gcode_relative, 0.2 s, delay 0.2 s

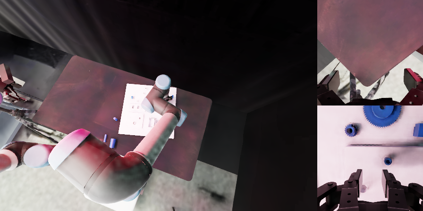R 524 -263 82, 0 1 -100, 21 -98 -1, 27. L 271 440 298, 0 0 -100, -67 -75 0, 85. Camera 216 -334 976, 29 9 -95, 30 -96 0

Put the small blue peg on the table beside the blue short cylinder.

T1 G91 G1 X0.7 Y-0.9 Z-0.7
